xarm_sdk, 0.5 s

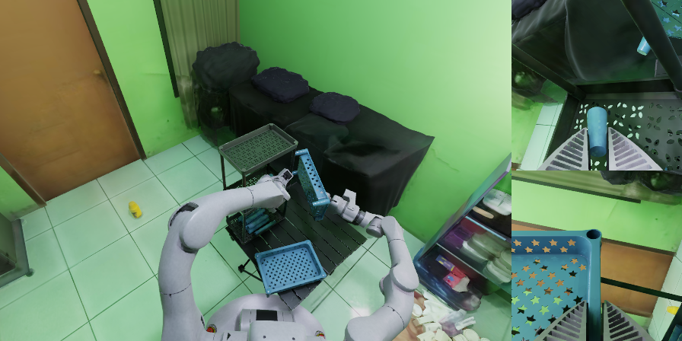R 692 -175 230, 49 87 6, 20 -4 -98, 13. L 684 23 297, 79 5 -61, -40 -71 -58, 17. Camera -125 59 1187, 70 2 -72, 5 -100 2
right.set_servo_cartesian([692.1, -175.1, 230.3, -86.2, -11.1, -30.3])
right.set_gripper_position(94)
left.set_servo_cartesian([684.2, 23.1, 296.7, -136.6, -32.4, -56.7])
left.set_gripper_position(121)

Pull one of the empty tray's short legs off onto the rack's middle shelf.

right.set_servo_cartesian([692.1, -175.1, 230.5, -86.1, -11.1, -30.4])
right.set_gripper_position(0)
left.set_servo_cartesian([692.5, 24.4, 292.4, -135.9, -32.3, -57.0])
left.set_gripper_position(247)
